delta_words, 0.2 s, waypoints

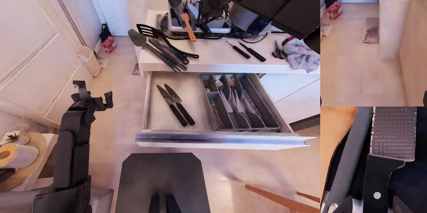R 198 206 575, -13 86 50, 97 -1 26, 39. L -279 386 293, -3 37 93, 100 1 2, 99. Base. Camera 282, 1 86 50, 100 -1 0

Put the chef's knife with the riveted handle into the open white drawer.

R down 5 open 1 L right 0 B500500500
